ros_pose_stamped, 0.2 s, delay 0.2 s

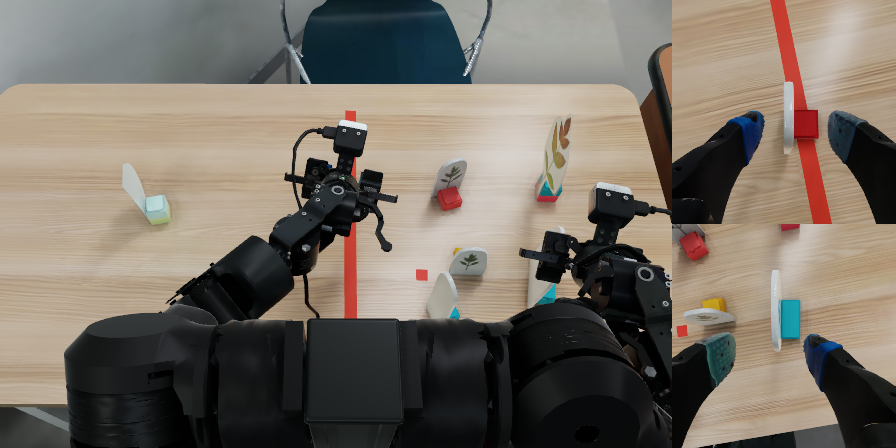R 239 -301 189, 58 -9 -81, -20 -98 -3, 45. L 421 -7 97, 71 -9 -70, -20 -98 -7, 45. Camera -105 11 940, 46 0 -89, -1 -100 0
right_pose: {position: {x: 0.2385, y: -0.3013, z: 0.1890}, orientation: {x: 0.947, y: -0.102, z: 0.305, w: 0.015}}
right_gripper: {position: 0.0449}
left_pose: {position: {x: 0.4206, y: -0.0067, z: 0.0975}, orientation: {x: 0.915, y: -0.106, z: 0.389, w: 0.005}}
left_gripper: {position: 0.0449}

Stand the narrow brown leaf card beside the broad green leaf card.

right_pose: {position: {x: 0.2385, y: -0.3014, z: 0.1887}, orientation: {x: 0.947, y: -0.102, z: 0.305, w: 0.014}}
right_gripper: {position: 0.0460}
left_pose: {position: {x: 0.3633, y: -0.0242, z: 0.1527}, orientation: {x: 0.894, y: -0.234, z: 0.375, w: 0.072}}
left_gripper: {position: 0.0832}
